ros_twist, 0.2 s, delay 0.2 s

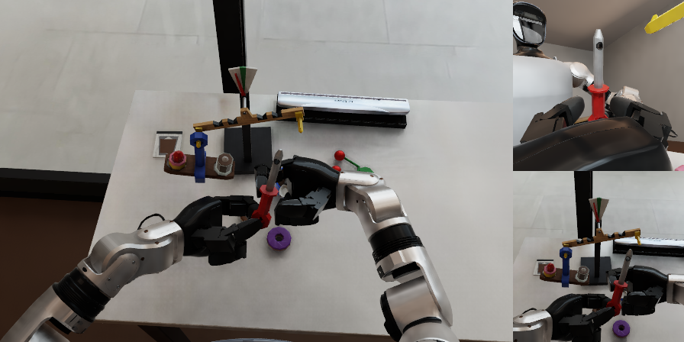R 273 -16 161, -59 65 48, 66 73 -17, 31, tips -14 58 126, -14 97 123, -48 37 56. L 251 -2 135, -10 -91 41, 80 -32 -51, 10, tips 19 77 119, 23 93 124, 51 42 48. Camera 0 -6 709, 50 1 -86, 1 -100 -1

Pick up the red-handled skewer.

right_twist: {linear: {x: 0.001, y: -0.001, z: 0.001}, angular: {x: 0.00, y: 0.00, z: 0.00}}
right_gripper: {position: 0.037}
right_thumb: {thumb_x: 0.000, thumb_y: 0.000, thumb_z: 0.000}
right_index: {index_x: 0.000, index_y: 0.000, index_z: 0.000}
right_middle: {middle_x: 0.000, middle_y: 0.000, middle_z: 0.000}
left_twist: {linear: {x: 0.000, y: 0.000, z: 0.000}, angular: {x: 0.00, y: 0.00, z: 0.00}}
left_gripper: {position: 0.000}
left_thumb: {thumb_x: 0.000, thumb_y: 0.000, thumb_z: 0.000}
left_index: {index_x: 0.000, index_y: 0.000, index_z: 0.000}
left_middle: {middle_x: 0.000, middle_y: 0.000, middle_z: 0.000}
